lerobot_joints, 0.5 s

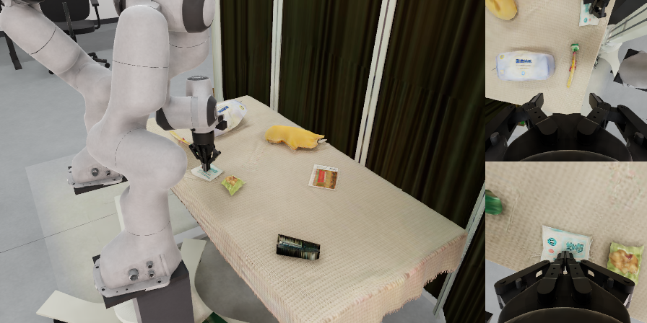R joints 28 16 18 -148 -20 164 -10, 293 81 28, 3 1 -100, 48 -87 1, 2. L joints 13 -38 7 -155 5 117 45, 317 371 284, 0 0 -100, -96 -29 0, 85. Camera -134 -1005 777, 40 75 -53, 88 -47 0
{"right_j1.pos": 28.0, "right_j2.pos": 15.5, "right_j3.pos": 17.6, "right_j4.pos": -148.3, "right_j5.pos": -19.8, "right_j6.pos": 163.7, "right_j7.pos": -10.4, "right_grip.pos": 2, "left_j1.pos": 13.3, "left_j2.pos": -37.7, "left_j3.pos": 7.2, "left_j4.pos": -154.8, "left_j5.pos": 5.0, "left_j6.pos": 117.2, "left_j7.pos": 44.5, "left_grip.pos": 100}

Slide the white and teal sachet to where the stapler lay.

{"right_j1.pos": 27.6, "right_j2.pos": 16.4, "right_j3.pos": 17.9, "right_j4.pos": -149.9, "right_j5.pos": -19.4, "right_j6.pos": 165.0, "right_j7.pos": -10.9, "right_grip.pos": 0, "left_j1.pos": 13.3, "left_j2.pos": -37.7, "left_j3.pos": 7.2, "left_j4.pos": -154.8, "left_j5.pos": 5.0, "left_j6.pos": 117.2, "left_j7.pos": 44.5, "left_grip.pos": 99}
